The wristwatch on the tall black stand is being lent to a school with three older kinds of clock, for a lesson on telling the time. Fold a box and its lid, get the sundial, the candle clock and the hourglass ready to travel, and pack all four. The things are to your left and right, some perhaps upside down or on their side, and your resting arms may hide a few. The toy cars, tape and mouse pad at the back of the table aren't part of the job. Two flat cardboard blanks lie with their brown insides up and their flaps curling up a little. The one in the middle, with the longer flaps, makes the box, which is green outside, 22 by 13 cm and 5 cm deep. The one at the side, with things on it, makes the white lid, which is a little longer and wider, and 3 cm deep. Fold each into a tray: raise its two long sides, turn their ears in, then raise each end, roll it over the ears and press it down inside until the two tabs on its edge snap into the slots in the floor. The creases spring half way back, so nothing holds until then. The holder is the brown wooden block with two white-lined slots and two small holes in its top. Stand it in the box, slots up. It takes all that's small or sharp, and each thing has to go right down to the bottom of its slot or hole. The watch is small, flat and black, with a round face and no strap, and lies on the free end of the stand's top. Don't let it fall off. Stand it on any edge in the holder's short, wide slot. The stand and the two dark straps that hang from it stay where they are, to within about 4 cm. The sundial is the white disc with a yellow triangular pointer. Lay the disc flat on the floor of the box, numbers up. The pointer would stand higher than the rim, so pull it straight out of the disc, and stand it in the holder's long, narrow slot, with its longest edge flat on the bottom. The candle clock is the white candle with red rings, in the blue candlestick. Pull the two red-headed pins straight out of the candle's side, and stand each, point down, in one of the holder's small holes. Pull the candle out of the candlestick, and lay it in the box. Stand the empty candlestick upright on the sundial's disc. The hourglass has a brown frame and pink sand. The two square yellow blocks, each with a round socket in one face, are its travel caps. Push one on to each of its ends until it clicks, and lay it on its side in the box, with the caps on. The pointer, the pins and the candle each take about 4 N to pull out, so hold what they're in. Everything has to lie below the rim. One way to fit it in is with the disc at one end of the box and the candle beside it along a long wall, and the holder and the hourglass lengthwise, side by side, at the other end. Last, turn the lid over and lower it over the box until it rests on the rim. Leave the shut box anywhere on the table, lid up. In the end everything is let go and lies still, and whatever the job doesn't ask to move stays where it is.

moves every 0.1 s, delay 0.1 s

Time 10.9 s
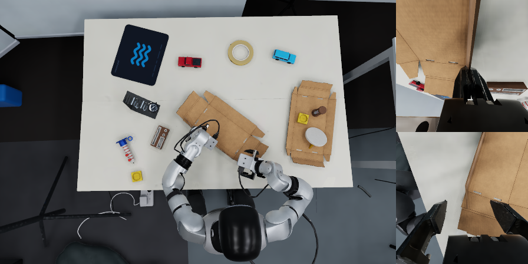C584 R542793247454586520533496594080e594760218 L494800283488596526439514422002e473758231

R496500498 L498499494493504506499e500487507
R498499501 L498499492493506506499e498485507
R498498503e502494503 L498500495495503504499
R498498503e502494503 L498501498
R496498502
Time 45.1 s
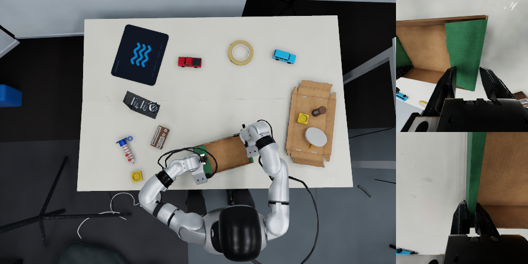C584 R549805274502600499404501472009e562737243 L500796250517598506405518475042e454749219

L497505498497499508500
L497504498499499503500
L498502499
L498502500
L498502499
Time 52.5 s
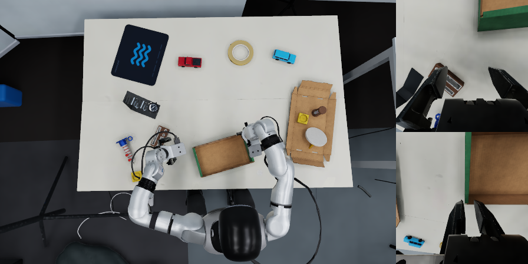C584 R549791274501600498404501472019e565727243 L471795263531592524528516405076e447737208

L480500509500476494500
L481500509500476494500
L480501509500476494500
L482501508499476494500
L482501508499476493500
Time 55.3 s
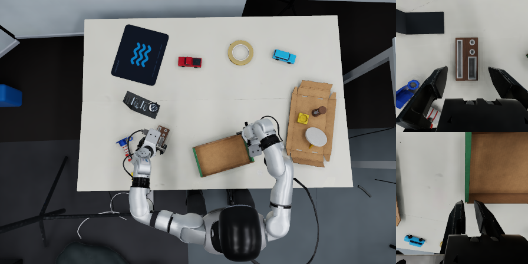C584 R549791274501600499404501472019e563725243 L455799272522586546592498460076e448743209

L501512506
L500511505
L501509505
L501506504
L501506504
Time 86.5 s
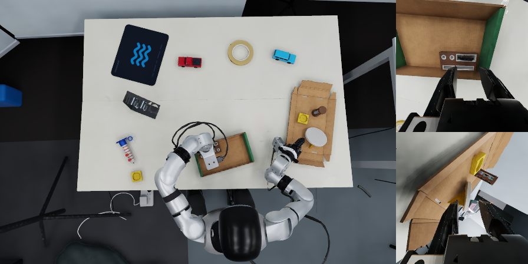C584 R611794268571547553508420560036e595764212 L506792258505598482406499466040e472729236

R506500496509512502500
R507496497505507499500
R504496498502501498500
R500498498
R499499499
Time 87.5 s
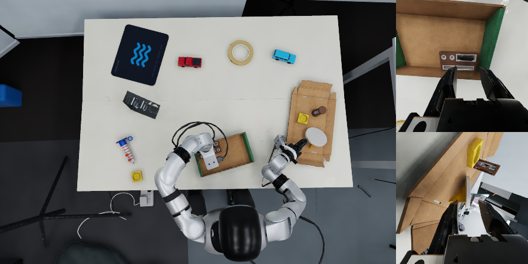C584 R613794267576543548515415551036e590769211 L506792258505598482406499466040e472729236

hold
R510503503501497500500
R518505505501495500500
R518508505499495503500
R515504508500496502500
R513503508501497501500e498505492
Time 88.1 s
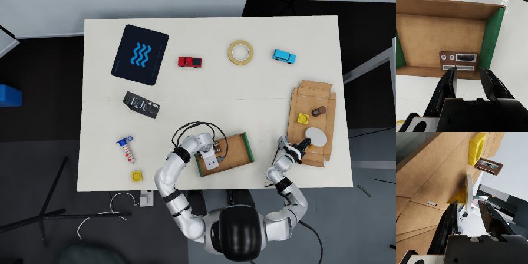C584 R618796268574542552512415551036e592769207 L506792258505598482406499466040e472729236

R512505506e496506494
R510504504
R509500506
R506505504
R506506505
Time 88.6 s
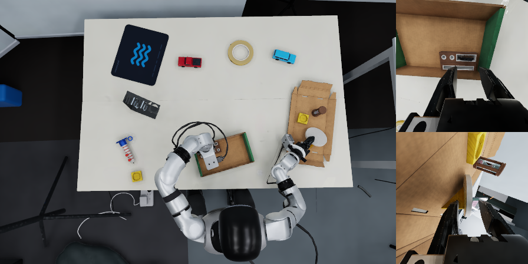C584 R622797271573541554511414550036e591771205 L506792258505598482406499466040e472729236

R506505505
R505504504
R503502502
hold
hold
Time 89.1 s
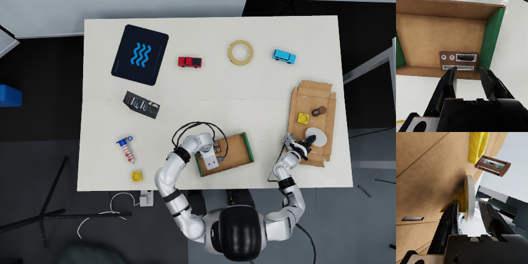C584 R624799272573542554512414550036e590771206 L506792258505598482406499466040e472729236

hold
R500500501500500501464 L500500500500499500488
R500500501500500501464 L500500500500500500488
R500500501500500500479 L500500500500500500493
R500501499500500500491
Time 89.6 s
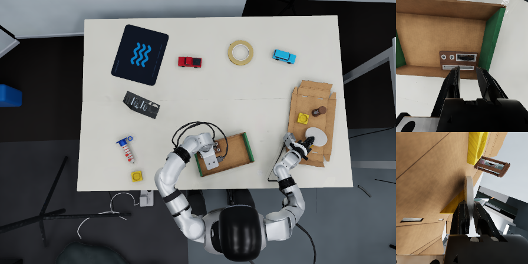C584 R624798272573542554512414550010e591770206 L506792258505598482406499466029e472728236

R500501499500500500491
R500501500500500500491
R500487499 L506492500501495493500
R500474499 L513484500503490486500
R495466500498499506491 L519479499504487481500
R491466501497499512491 L521478498504488480500
R485475502496499518491 L521478498504488480500
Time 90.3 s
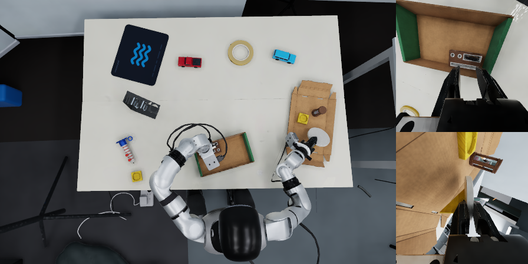C584 R624791271570548553517417553010e595766207 L509787258522597487411514456028e467726233

R482484501495499521491 L521477499504487480500
R481489499494500523491 L521477499504487480500
R481489499494500522491 L522477499504487480500
R479489500494500522491 L521477499505487480500
R479490500494500522491 L520477499504487480500
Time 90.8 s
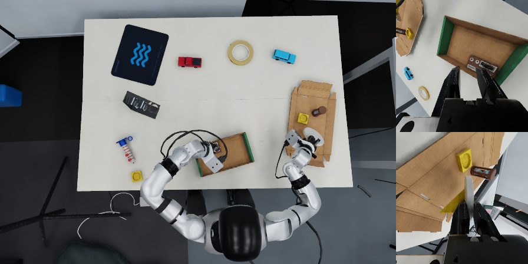C584 R616785271551571548540431560010e600758210 L517777259551586501430541442028e460724227

R478490500494500523491 L520477499504487480500
R478489499494500523491 L520478499504487480500
R477489499494500522491e504479510 L519478499504487481500
R476490499493500522491e504478510 L518478499504487481500e492507491
R473492497492500523491 L518478499504487480500e493508492
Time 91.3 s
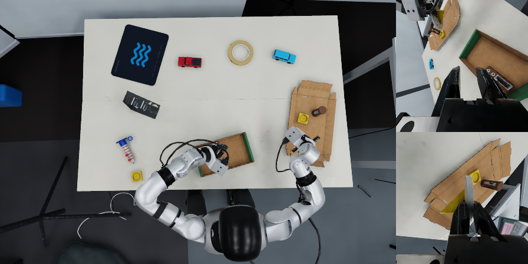C584 R605780272524588541559453566010e601752215 L526767259572567519459563434028e456724222

R470496497492500524491 L517476500504487480500
R472493497492501523491 L511482500504492487500
R470492498492501523491 L504493499501496494500
R469493497492501524491
R467494497492501524491
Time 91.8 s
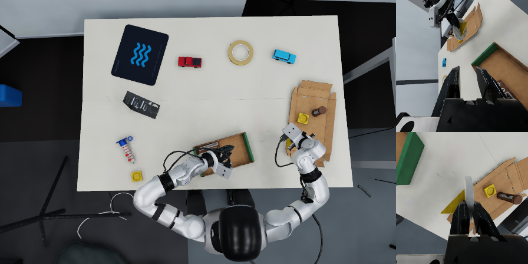C584 R591777271492595531569483570010e601744219 L531759259581551531481572433028e454726220

R467492497492501524491
R464491498492500524491
R463493498492500524491
R462492498493500524491
R461491499493500524491
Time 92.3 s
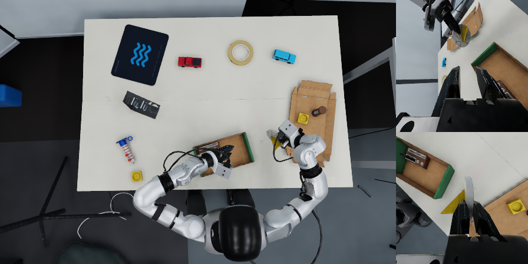C584 R576775270461590521569514571010e599743223 L531760259581550531481571432028e454726220

R460489500493500524491
R458489500493501524491
R458489499493501524491
R459488500494501522491e489507508
R465489500495500520491e491505507
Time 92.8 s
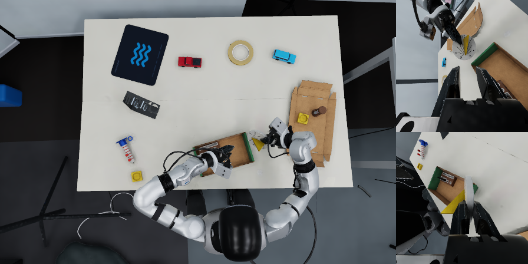C584 R558773270433573512560543568010e594747227 L531760259581550531482571432028e454726220

R469489499495499517491
R473491499496499515491
R479492500497500511491
R482492500498500510491
R486493499498500508491
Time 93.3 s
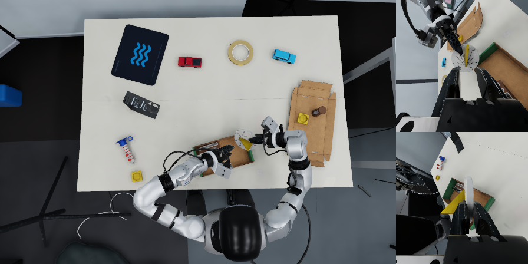C584 R547771270420559508550558564010e590750230 L531760259581550531482571432028e454726220

R487494499499500507491e499499501
R488494499499499506491e501498501
R487493498499498507491
R487494499499498507491
R488493499499498507491
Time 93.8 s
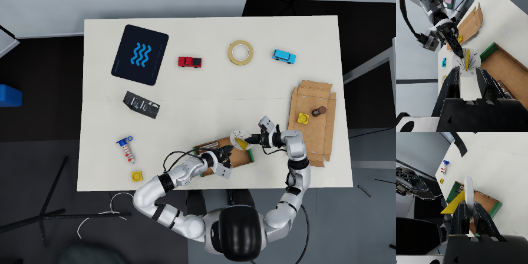C584 R543770269416554507546563562010e589751230 L531760259581550531482571432028e454726220

R492493500500499505491
R495494499500499503491
R496494499501499503491
R496494498500499503491
R496494499500499503491
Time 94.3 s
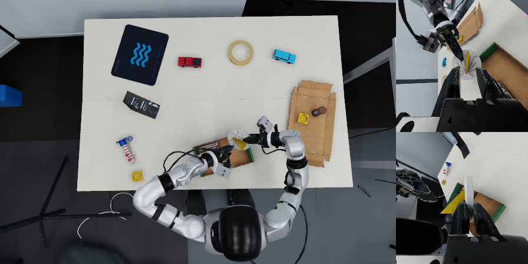C584 R541770270415552507545564562010e588752230 L531760259581550531482571432028e454726220

R495494498500498503491
R497495499
R498497500
R499498500
hold
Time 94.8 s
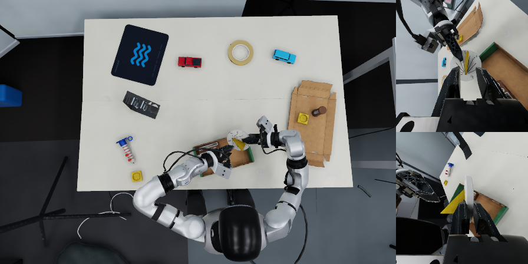C584 R540769269413550506542566563010e588752231 L531760259581550531482571432028e454726220

hold
hold
L509505504500500503500
L516509506499500506500
L516510507499500506500
L510509510499498504500
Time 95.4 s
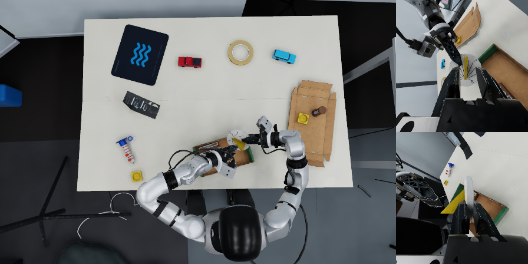C584 R540769269413549506542566563010e588752231 L535761259579553529477570433028e457726224

L508509508
L508507507500499502500
L506505506
L505504505
L506503505
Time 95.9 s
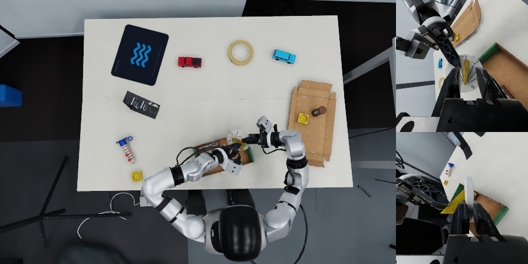C584 R540769269413549506542566563010e588752231 L539765261577556529476569431028e461727229

L506504505
L506504505
L504503504
L502502503
L501501502
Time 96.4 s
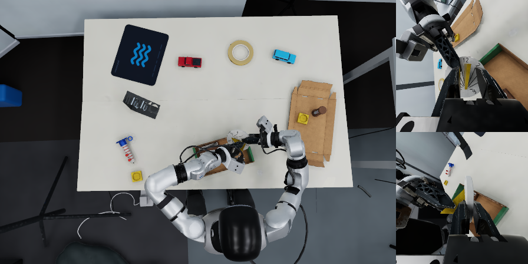C584 R540769269413549506542566563010e588752231 L541766262577557530476569431028e463728231

hold
hold
hold
hold
hold
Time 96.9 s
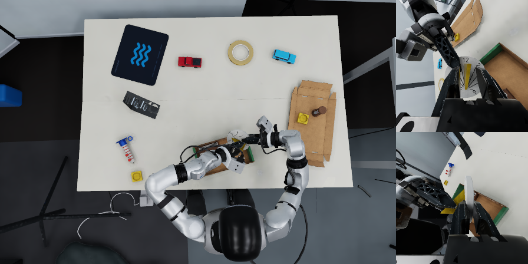C584 R540769269413549506542566563010e588752231 L542767262577557530476569431028e464728231

hold
hold
L500499500501501500472
L500499500501501500472
L500499500500501500486
L500501499499500500495
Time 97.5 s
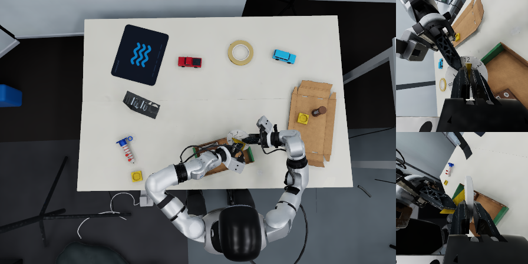C584 R540769269413550506542566563010e588752231 L542766263577556530476570432006e464728231

L500501499499500500495
L500501499500500500495
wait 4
R500500500500500500514
R500500500500500500514
R500500500500500499511
L501497500
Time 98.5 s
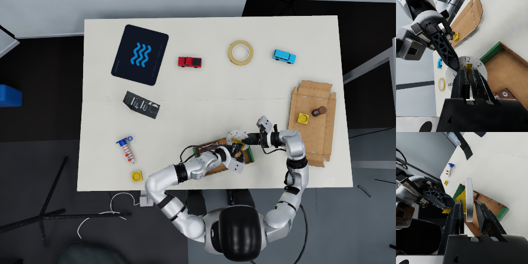C584 R540768269413549506541566563022e588752231 L541767263576557530476569432006e464728231

L501497500
R501503500 L501497501
R500502500 L501497501
R511496500 L500497501
R521490500 L500498501
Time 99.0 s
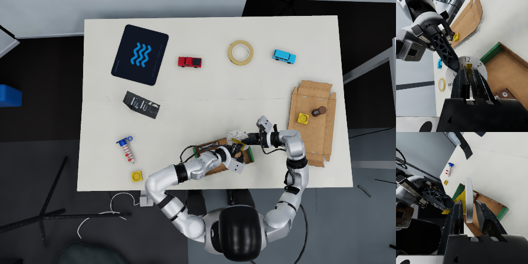C584 R540768269414550506542565563023e589751230 L541767262577557530476569432006e464728231

R529486493 L501504501493497503495
R530486486 L502510501487495505495
R521490487 L501511501487494505495
R515495479e520492479 L499512502487494505495
R515498471e523495471 L500513502486494506495
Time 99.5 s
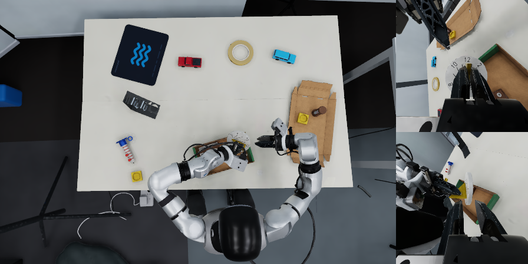C584 R553764266414551507544565562023e597745225 L542769262573563527476560424006e467728233

R514498470 L501512501486494506495
R511494472502498504500 L500512502486493506495
R514494474503499503500 L499512502486494505495
R515494475502500502500e516487468 L500511501487494505495
R508492484503499502500e511486477 L499507501491496504495
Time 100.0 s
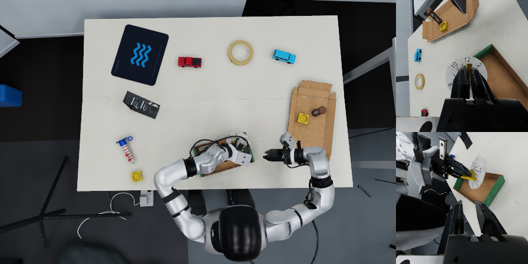C584 R560765252414551506544566561023e605744213 L543774262566573519478542412006e472728236

R502493494503500502500 L500509500488495505495
R499496500502500503500 L501513501483493506495
R501498501 L501511501487494505495
R501499501 L499509502488493505495
L499509501488494505495
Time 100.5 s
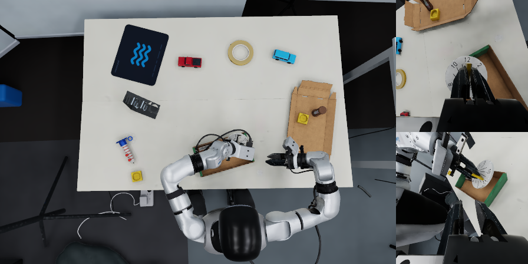C584 R561763249414550506542565563023e607740208 L544779262559580510482524405006e477728239

R502499501e502492497 L501510500486495506495
R502499501e502491497 L498507501491496504495
L498507501492496504495
L498508500491496504495
L499510501489495505495
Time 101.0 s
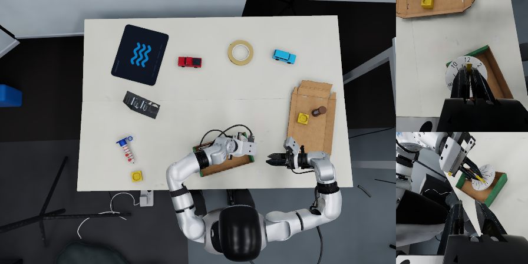C584 R561763249413549506542566563023e607739207 L545782262554584501487510401006e482729240

L499509500489495505495
L498506500492496503495
L497502501496498502495
L498501500
L498501499
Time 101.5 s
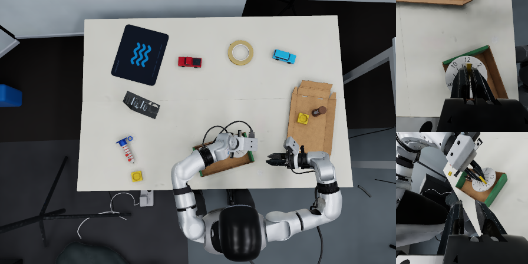C584 R561763249413549506542566563023e607739207 L545784263550586495491499400006e486730241

hold
L499501498
hold
hold
hold
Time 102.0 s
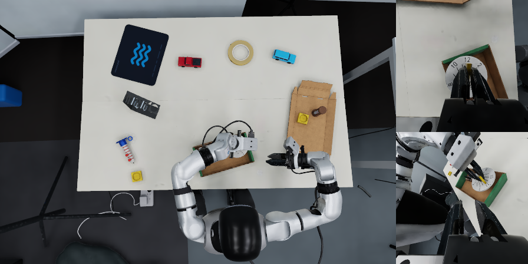C584 R562763249413549506542565563023e607738207 L544784263550586494491499400006e486730241

hold
hold
R499503496506498494478 L500513499500498501495
R497505493512496488478 L500527498500497503495
R495504491517493485490 L500534498500497503495
R494502493518491486500 L499534500501497503495
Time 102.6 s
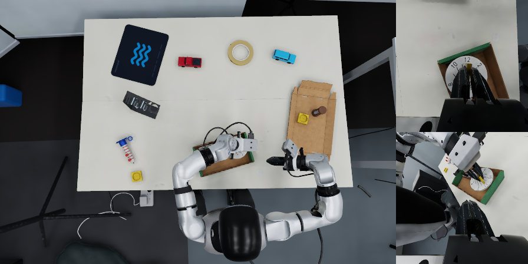C584 R562765247418557508546557568000e608738205 L545790261548587494493497400006e487732241

R494503494518491486500 L498527503502497502495
R495504496519491485500 L499523503
R496506497519490485500 L499513503
R497506498518489485500 L499507502
R497506498518489486500 L500502502
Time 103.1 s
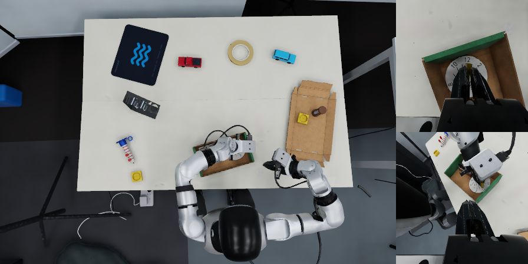C584 R559767244430570513544529585000e609737201 L544799261547588496496497400006e489738241

R498507498517488486500 L500502501
R497507499517487487500 L499502501
R497507500517487487500
R498508500517487487500
R498508500516486487500
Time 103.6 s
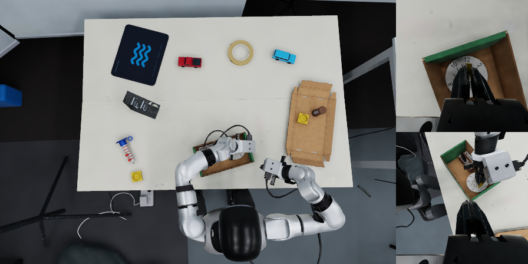C584 R557771242442580517528500596000e609736200 L544800261547588496495498400006e489739241

R498507501516485487500
R497508501515485488500
R497509501515485489500
R497509501515484489500e499485498
R497509502515484489500e498481499
